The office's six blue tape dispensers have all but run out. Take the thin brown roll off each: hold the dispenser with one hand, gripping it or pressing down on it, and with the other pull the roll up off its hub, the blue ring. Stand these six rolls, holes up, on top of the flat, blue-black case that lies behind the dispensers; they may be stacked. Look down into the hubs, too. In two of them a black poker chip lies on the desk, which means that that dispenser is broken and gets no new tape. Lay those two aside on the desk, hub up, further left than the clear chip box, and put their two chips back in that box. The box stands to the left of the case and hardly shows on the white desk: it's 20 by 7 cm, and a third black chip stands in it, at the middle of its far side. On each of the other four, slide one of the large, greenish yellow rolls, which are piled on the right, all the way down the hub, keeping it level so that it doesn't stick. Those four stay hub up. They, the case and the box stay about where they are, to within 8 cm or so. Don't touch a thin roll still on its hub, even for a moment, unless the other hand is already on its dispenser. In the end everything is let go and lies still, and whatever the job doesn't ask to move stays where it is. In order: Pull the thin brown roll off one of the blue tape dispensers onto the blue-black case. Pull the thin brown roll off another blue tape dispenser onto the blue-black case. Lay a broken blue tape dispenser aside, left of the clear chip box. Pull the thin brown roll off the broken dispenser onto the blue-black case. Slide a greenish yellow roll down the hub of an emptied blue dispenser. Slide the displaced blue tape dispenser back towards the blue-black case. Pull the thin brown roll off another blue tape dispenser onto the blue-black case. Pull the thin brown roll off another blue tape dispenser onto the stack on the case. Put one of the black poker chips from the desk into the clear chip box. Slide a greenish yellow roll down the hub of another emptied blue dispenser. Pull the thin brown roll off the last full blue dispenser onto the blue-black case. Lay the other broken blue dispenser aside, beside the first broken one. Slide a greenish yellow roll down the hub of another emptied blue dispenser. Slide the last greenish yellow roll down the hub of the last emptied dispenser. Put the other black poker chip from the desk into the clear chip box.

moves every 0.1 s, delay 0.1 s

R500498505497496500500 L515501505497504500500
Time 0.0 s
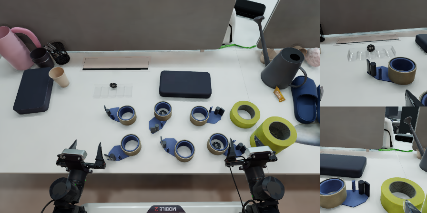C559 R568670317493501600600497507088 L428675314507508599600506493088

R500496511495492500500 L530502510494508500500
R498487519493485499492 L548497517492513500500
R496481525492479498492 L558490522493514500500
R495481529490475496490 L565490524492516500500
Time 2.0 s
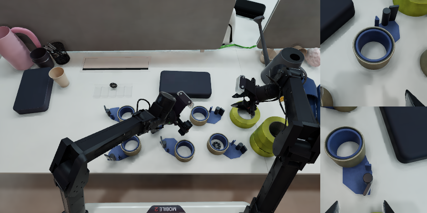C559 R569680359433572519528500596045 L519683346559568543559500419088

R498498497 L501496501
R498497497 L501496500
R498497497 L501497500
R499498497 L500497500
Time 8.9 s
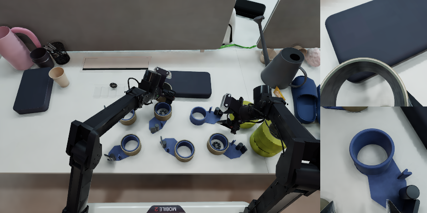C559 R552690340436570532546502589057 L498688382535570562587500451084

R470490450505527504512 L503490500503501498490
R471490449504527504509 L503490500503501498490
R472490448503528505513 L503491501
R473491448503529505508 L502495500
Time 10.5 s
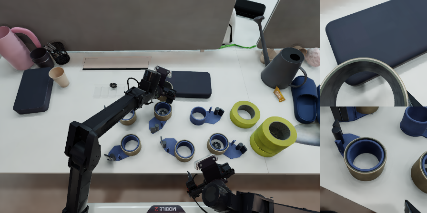C559 R528684294470561573592498539087 L499686382536568564587500450084

hold
hold
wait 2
L504502509
L509504517
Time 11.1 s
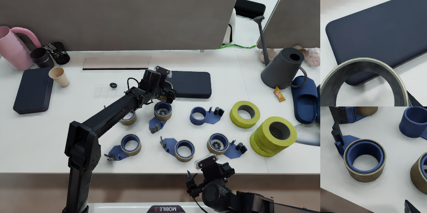C559 R528684294470561574592498539087 L500684383537567564587500450084

L514511528
L515520532497500502490
L514523531497500502490
L512522527497500503490
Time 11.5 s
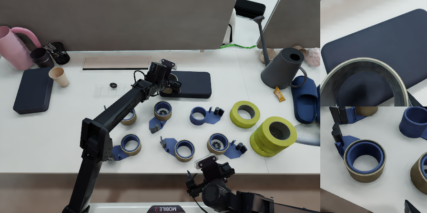C559 R528684294470561574592498539087 L507686396538566565587500450084

L506522516497500502490
L500524506496500503490
L499517502497500502514
L498511501
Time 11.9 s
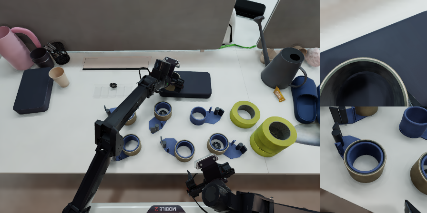C559 R528684294470561574592498539087 L508692401537567564587500450084

L498507500
L498507500
L498507500
L498508499
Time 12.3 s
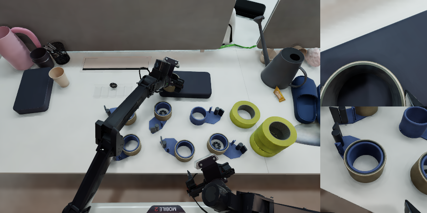C559 R528684294470561574592498539087 L508691401537567564587500450086

L494500492
L490490485
L487473474501505500500
L485462466503510499500
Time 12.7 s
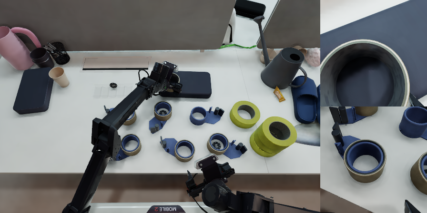C559 R528684294470561574592498539087 L505692394536571560586500449086

L486472456501520500494
L487485449498527501494
L487492445497531503491
L486493443497532504494
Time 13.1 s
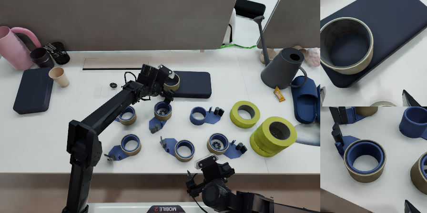C559 R528684294470561574592498539087 L500684376551573546568499426079

L486492441498533505492
L486494439498533505494
L486495439498533505492
L485496438498533505494
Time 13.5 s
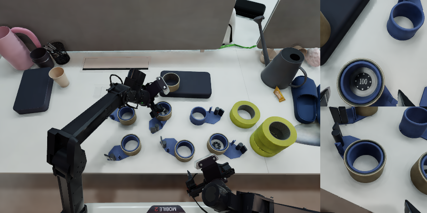C559 R528684294470561574592498539087 L495681355561577522534500406070

L485496439498532505492
L484496441498531505495
L487496451498526504495
L490497459498521503500
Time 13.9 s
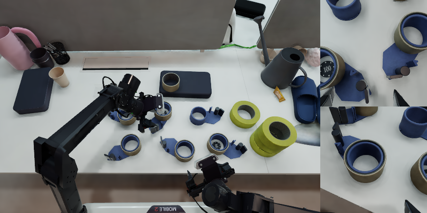C559 R528684294470561574592498539087 L489679336559580499498500400062

L494499475498512501500
L498500486498505500500
L500500493
L501499494
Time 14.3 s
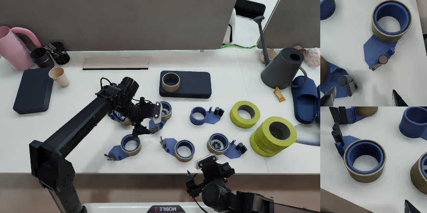C559 R528684294470561574592498539087 L488679331558581493489500401060

L501499495
L501499495
L500499496
L500499497
hold
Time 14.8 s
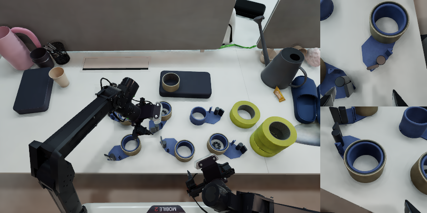C559 R528684294470561574592498539087 L488678330558581492488499401060

hold
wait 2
L503509497500497498500
L505518494500494496500
L510530492500488492500
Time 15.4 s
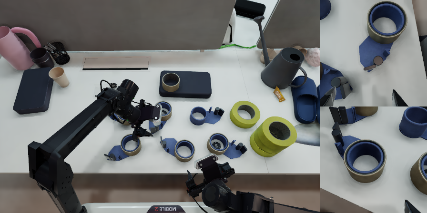C559 R528684294470561574592498539087 L488682328560580492490498400060

L514536492501484490500
L517534496501486490500
L518529501502488492500
L517524506503493495500
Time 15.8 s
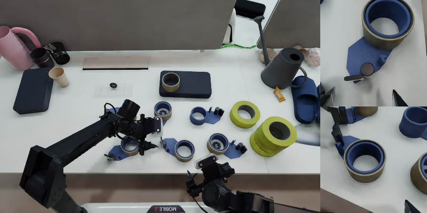C559 R528684294470561574592498539087 L493696323568574502506497400060

L515521507503496497500
L512520508502498499500
L509520506
L506512506501498501460
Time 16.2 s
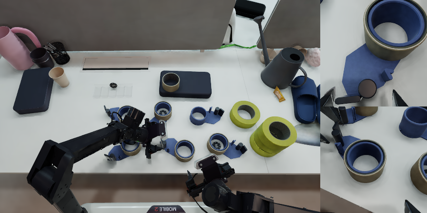C559 R528684294470561574592498539087 L498703324570571504507498400060

L502506505501498501460
L500503505502498501462
L500503504501498501470
L500503504501498501470
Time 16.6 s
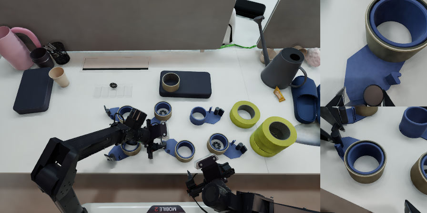C559 R528684294470561574592498539087 L499704324570571504508498400039

L499503504501499501470
L499503504
L499503503
L499503502
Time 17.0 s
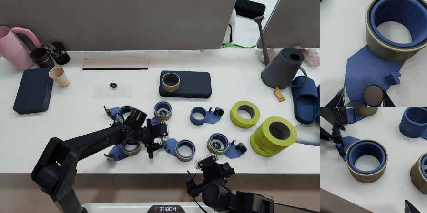C559 R528684294470561574592498539087 L499704324570571505509498400039

L498503502
L498503501
L498502501
L498502500
L498502500
L498502500
L499502500
L499502500
L498502500
R497508507 L498502501
R494515514498500499500 L499502500
R490526521496498499500
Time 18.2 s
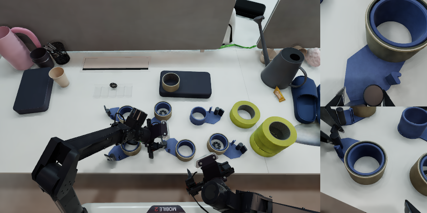C559 R528686297472561574593498537087 L499704325570571505509498400039

R486530526496497499500 L499502500
R484532528496497499500 L498501501
R482530529496497500500 L498502501
R483524528497497501500 L499502500
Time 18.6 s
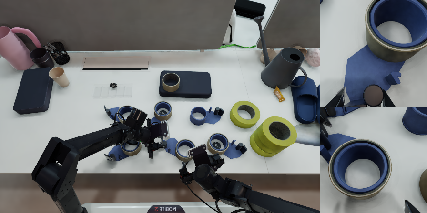C559 R524699308475567570593497537087 L499704325570571505509498400039

R484517526498497502500
R485506522500497502500
R487502517 L499502500
R492500509 L499502500
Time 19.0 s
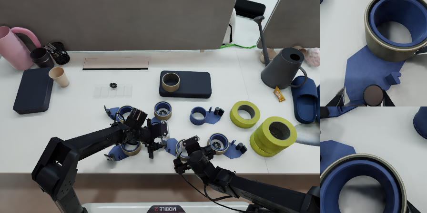C559 R520703317474568568592498538087 L499704325570571505509498400039

R496500502 L498501501
R497500499500499501483 L498502501
R498500498499499501483 L499502500
R498500499499499501486
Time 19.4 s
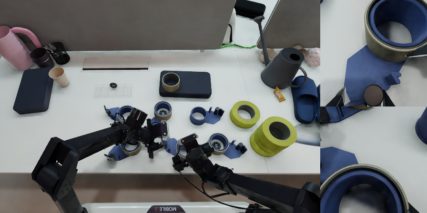C559 R519703317473568569592498538085 L499704325570571505509498400039

R498500499499499501486
R498500498500499501486
R498488498 L499502500
R498476499 L499502500
R499464500 L498502500
R499460499 L498502500
